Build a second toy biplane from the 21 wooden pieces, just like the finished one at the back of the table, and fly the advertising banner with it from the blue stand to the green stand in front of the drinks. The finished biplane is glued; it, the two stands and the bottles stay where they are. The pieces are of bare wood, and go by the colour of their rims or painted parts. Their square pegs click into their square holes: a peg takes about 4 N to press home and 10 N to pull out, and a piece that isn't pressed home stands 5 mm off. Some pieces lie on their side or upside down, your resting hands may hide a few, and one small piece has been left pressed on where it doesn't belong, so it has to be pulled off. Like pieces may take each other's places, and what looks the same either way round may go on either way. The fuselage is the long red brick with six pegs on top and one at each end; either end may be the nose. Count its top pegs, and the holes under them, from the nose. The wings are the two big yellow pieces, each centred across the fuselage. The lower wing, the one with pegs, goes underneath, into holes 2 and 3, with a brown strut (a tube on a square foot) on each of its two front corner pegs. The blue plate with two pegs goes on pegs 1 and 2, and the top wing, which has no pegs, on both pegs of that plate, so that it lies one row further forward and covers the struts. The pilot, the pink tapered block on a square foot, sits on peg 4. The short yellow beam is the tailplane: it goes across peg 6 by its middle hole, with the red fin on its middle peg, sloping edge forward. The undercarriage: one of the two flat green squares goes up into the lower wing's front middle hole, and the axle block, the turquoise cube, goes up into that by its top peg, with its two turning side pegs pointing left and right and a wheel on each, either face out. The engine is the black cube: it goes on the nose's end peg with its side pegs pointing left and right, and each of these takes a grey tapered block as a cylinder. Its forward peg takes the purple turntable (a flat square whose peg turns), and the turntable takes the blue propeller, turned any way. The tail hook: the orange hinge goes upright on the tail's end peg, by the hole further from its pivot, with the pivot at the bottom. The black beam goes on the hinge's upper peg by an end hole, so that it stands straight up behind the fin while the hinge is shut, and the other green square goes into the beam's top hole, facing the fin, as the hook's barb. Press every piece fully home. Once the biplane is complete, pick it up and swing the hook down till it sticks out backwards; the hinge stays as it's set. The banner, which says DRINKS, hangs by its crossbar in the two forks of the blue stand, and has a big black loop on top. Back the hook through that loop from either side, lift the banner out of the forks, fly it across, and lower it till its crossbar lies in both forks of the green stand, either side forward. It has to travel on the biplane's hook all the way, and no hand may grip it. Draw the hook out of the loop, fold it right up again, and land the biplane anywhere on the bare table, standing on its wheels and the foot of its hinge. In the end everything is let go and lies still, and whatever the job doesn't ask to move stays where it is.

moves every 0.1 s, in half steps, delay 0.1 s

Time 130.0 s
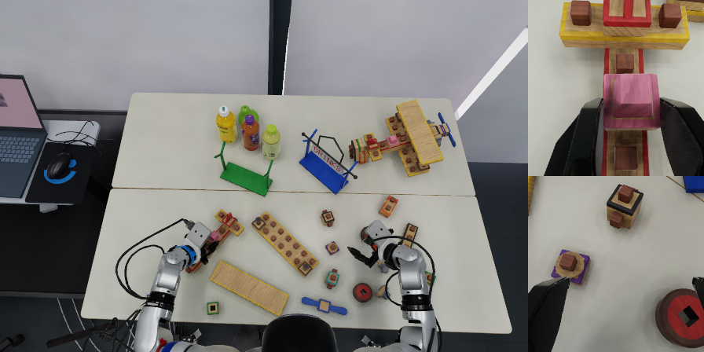C563 R560747322448562559574497568082e583712253 L462751324549569553575498434031e437706254

L500484507
L501488506
L501496502
hold
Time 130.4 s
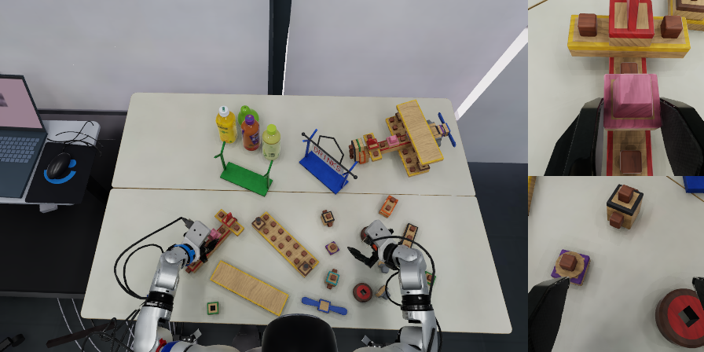C563 R560747322448562559574497568082e583712253 L462749325549568555575499434031e437706254

hold
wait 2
L499502498502502499490
L500506496502504499490
L498508497
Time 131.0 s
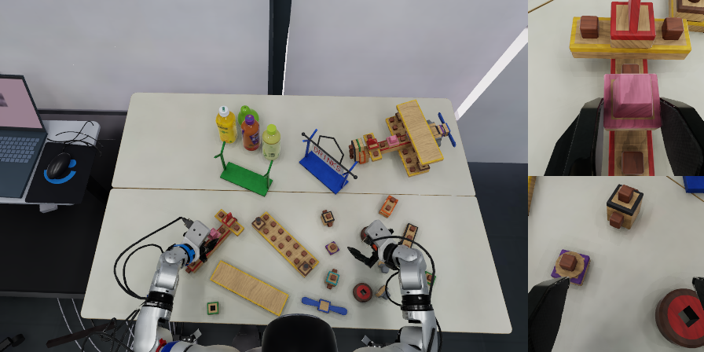C563 R560747322448562559574497568082e583712253 L462749325549567556575499434031e437706254

L501510497
L502510496
L504510495
L505508497
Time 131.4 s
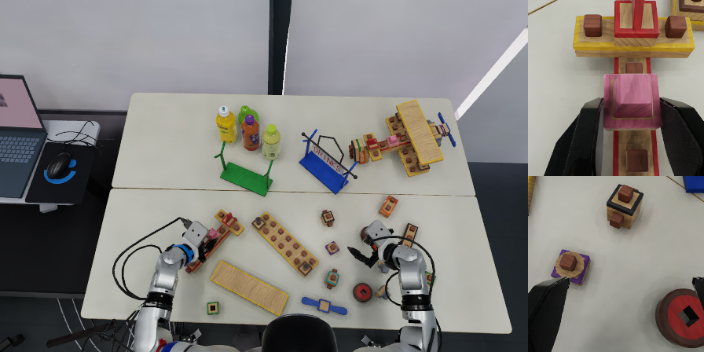C563 R560747322448562559574497568082e583712253 L461749325550566556575500434031e437706254

L505510497
L502508496
L502504499
hold
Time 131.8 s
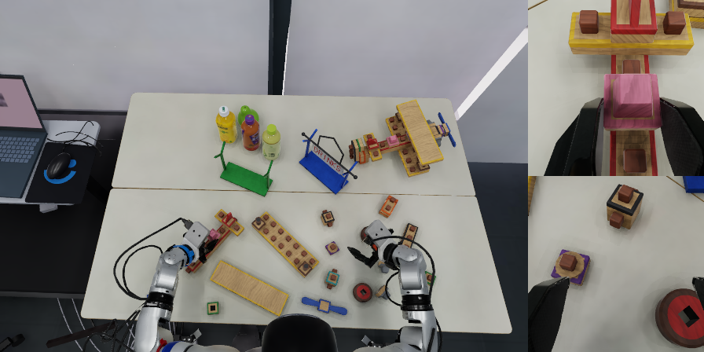C563 R560747322448562559574497568082e583712253 L461750325550567555575499434031e437707254

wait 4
L502502499
L503506498499502498490
L502506499
L499506498
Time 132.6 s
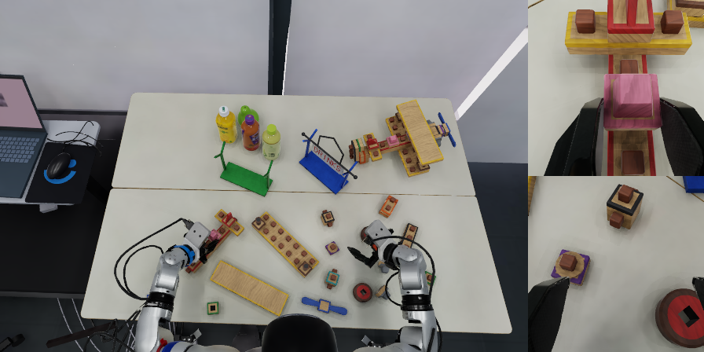C563 R560747322448562559574497568082e583712253 L462751325550566555574499433031e437707254

hold
L500502500
L500504500
L500504500
